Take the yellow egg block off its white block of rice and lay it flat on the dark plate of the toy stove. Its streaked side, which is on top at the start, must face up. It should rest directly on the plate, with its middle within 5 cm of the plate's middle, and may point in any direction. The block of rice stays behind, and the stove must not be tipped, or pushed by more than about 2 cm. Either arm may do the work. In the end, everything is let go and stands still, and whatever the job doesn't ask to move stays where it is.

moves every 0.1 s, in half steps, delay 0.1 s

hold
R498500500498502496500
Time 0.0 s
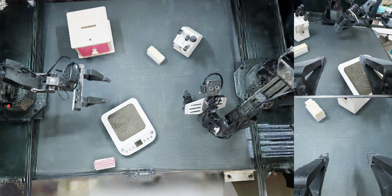C577 R538731311477560576597516517062 L467707305596529499498510599062

R496502502498504492500
R490502503497506488500
R486502505495510484500
R482500507493512480500
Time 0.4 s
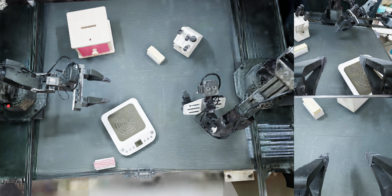C577 R538732311483563576598509515062 L467707305596529499498510599062

R478502507489512477500
R474502506485512475500
R469502508484512473500
R465500508480510473500
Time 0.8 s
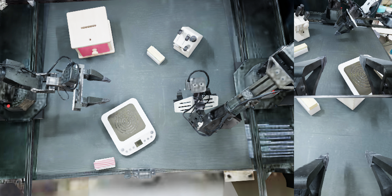C577 R534734312498570572599492511062 L467707305596529499498510599062

R461500510476510472500
R455498509472508474500
R449496513467506476500
R445494517465506478500
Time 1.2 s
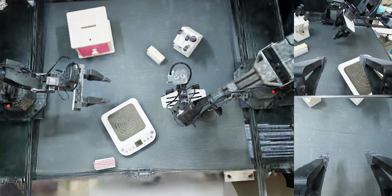C577 R528735313514579560596475511062 L467707305596529499498510599062

R441492520463504480500
R437490522461500484500
R434484530459498489500
R430480534458496495500
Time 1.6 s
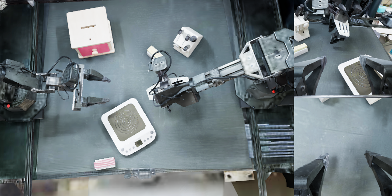C577 R519735316525588541591465520062 L467707305596529499498510599062

R427478540458494499500
R427474544460492504500
R431472550461492508500
R431470554463490512500
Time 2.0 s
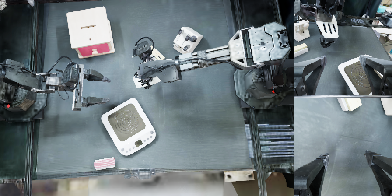C577 R508732322525595520588469535062 L467707305596529499498510599062

R434468556467488516500
R438466556471488518500
R444464557475488519500
R449462555479490521500
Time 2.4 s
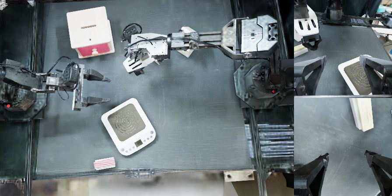C577 R499728331518598503586482548062 L467707305596529499498510599062

R455462553481490519500
R461466548485492519500
R468468540489494517500
R474472532493496516500
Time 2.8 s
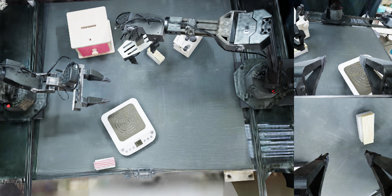C577 R494725338512599494583493555062 L467707305596529499498510599062

R479474523495498512500
R485478515497498510500
R487480511500500508500
R487480509502502508500
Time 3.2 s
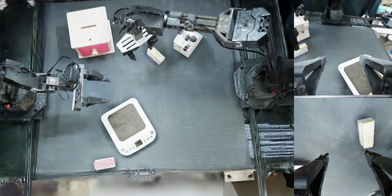C577 R493724340510599492582496557062 L467707305596529499498510599062

R489482509502502508500
R487480509502502508500
R489478509502500508500
R489482509502500508500
R489478509502502508500
R490480507500502508500
R489480509502502508500
R491480509502502506500
R491480509502502506500
R491480509502502508500
R489480509502502508500
R489480509502502508500
R491480509502500506500
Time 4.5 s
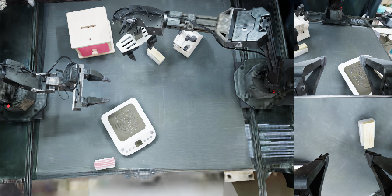C577 R493724340510599492582497557062 L467707305596529499498510599062

R492480508502500506500
R501486514498500506488
R509488521496496504488
R519492525494496502493
R525496526494496500500
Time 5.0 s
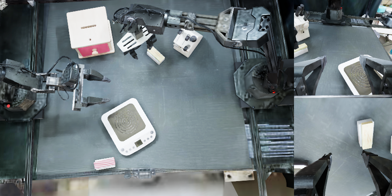C577 R495725341511599490581497559051 L467707305596529499498510599062

R517492519
R517494517496496502500
R517496517494494502500
R521498519494494502500
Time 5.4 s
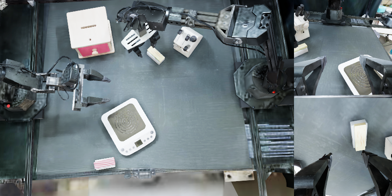C577 R498727343514598488578497563051 L467707305596529499498510599062

R517498521494498502500
R515502519494496502500
R513506517494494500500
R517512517494494498500
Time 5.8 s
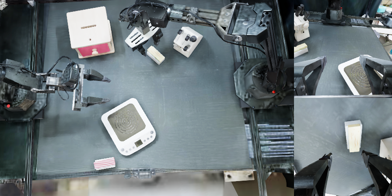C577 R502729346516597485575498566051 L467707305596529499498510599062

R513508513494496500500
R509508513494498500500
R507510510494498500500
R507510510496496500500
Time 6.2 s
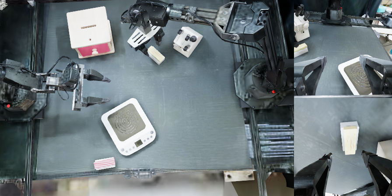C577 R504733347520596482573498568051 L467707305596529499498510599062

R505510512496496500500
R503504510
R501504510
R501504510
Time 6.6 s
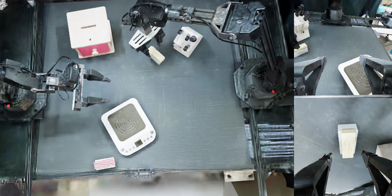C577 R505736347522596481571497570050 L467707305596529499498510599062

R501506510
R499504510
R499504510
R502504508
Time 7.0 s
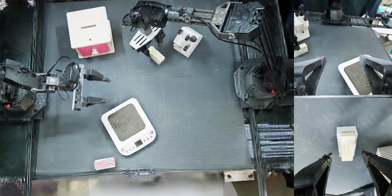C577 R506738347522596481571498570050 L467707305596529499498510599062

R499502510
R500500508
R499498510
R499500510
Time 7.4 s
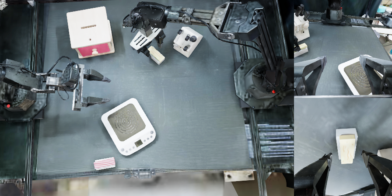C577 R506739347522596481571498570050 L467707305596529499498510599062

R499502510
R498504508
R498504508
R498502508
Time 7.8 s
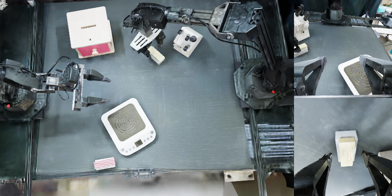C577 R506741348522596481571498570050 L467707305596529499498510599062

R500502508
R498498508
R498494508
R498492508
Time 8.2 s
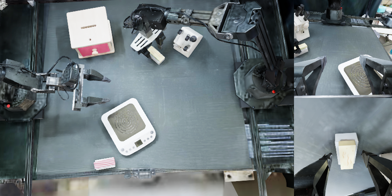C577 R506743348522596481571498570050 L467707305596529499498510599062

R498490508
R498492508
R498490508
R498492508
R496490506
R496492504
R496492504
R496492506
R498492506
R498492506
R496492504
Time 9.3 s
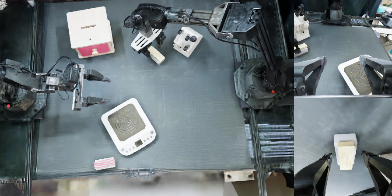C577 R506743348522596480572498570050 L467707305596529499498510599062

R498492504
R496492502
R496492502
R496492504500500504460
R496492502500500504460
R498492504500502504464
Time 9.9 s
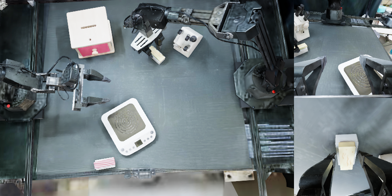C577 R506743348522596480571498570036 L467707305596529499498510599062

R498492504500502504465
R498492504500502502465
R498492504
R498492504
R496492504
R496492504
R496490504
R496492504
R498492504
R498492504
R498492502
R496492504
R498492504
R496492504
R496490504
R496492504
R496490504
R498492504
R496492504
R498492504502500502514
R498492504502500502507
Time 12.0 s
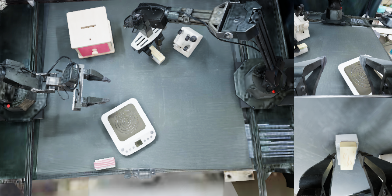C577 R506743348521596480572499570037 L467707305596529499498510599062

R498492504502500502505
R496490502
R498492502
R496492504
R496492500
R494482504500502504500
R492474504502500506500
R490474503502500506500
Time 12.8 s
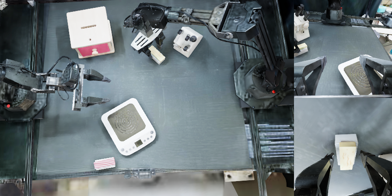C577 R507742348522595480572498570044 L467707305596529499498510599062

R490478503502500506500
R492482504
R490480505502502506500
R490482503
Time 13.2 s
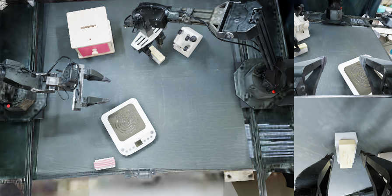C577 R507742348522595480571498570044 L467707305596529499498510599062

R490482505502500506500
R488482505502500506500
R490482505502500506500
R488482505502502506500
R490482505502502506500
R490482505502500506500
R490484505
R490482505502500506500
R490482505502500506460
R490482505504502506460
R492486504502500504471
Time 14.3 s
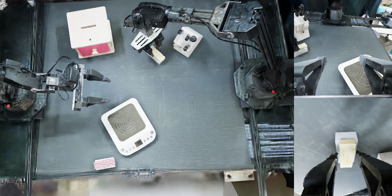C577 R506741348521596480571499570025 L467707305596529499498510599062

R494490504502502502476
R494492504502502502476
R494494504502500502476
R496494502
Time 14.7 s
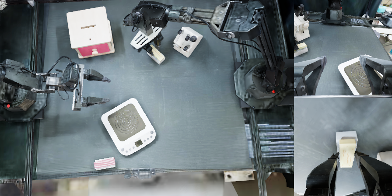C577 R506740349520596480571499570025 L467707305596529499498510599062

R496496502
R496494502
R496494502
R496496500
R496496502
R496496502
R496496502
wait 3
R496488494500496504490
R491460485501482510490
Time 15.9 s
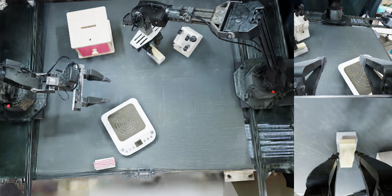C577 R505739349520596481571499570025 L467707305596529499498510599062

R486418471501464518490
R485380449502444526490
R486348431506430534490
R497330420508420539490
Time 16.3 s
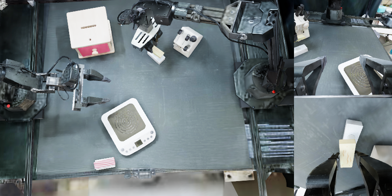C577 R504720343509599487547507588024 L467707305596529499498510599062

R513326413510416539490
R529334414512418537490
R541352418512424533490
R546378431512432527490
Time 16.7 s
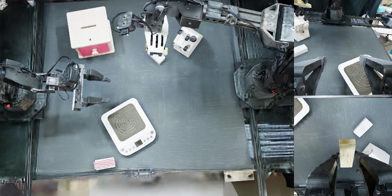C577 R508688329488599494496505600024 L467707305596529499498510599062

R545414445511446519490
R532452464507466510490
R515488481502484502490
R505510490500494496490
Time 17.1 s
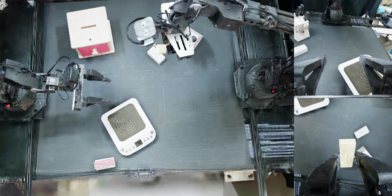C577 R515673323477597496472497596024 L467707305596529499498510599062

R500520494498496494490
R498520494498496494490
R498520494498498494490
R498520494498498494490
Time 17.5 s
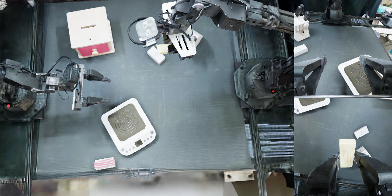C577 R516674323478598496472498596024 L467707305596529499498510599062

R498520494498498494490
R498520494498498494490
R496520494
R496520494498498494490
R496520494498498494490
R496520494498498494490
R496520494
R496518494
R491522491500494494490
R477534485504482492490
R460550474511464491490
R438568458517446487490
R423584443523432485490
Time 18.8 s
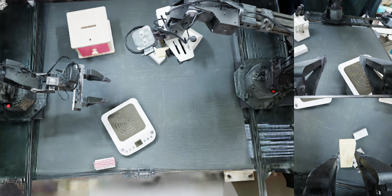C577 R511678320482598499455493589024 L467707305596529499498510599062

R414598427527420484490
R411610412529412482490
R416620399531406480490
R424626391531404480490
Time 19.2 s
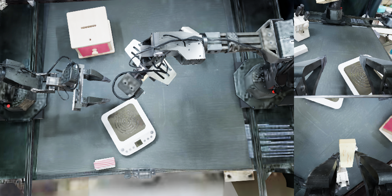C577 R498694308488599509415485551024 L467707305596529499498510599062

R435626384531406482490
R447626383529410482490
R460618391527418482490
R474604404525430483490
